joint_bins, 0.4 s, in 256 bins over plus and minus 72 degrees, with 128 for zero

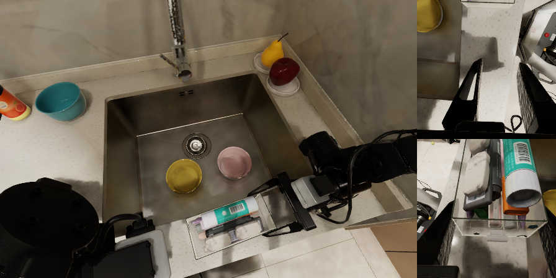R joints 19 115 -67 16 61 -92, 286 -72 28, -29 89 -35, 95 31 0, 70. L joints -58 76 -46 20 17 26, 204 128 117, 13 -37 -92, -95 -32 -1, 31. Camera 228 33 429, 50 0 -87, 0 -100 0

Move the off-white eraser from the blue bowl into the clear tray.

128 128 128 128 128 128 255 128 128 129 127 129 128 82
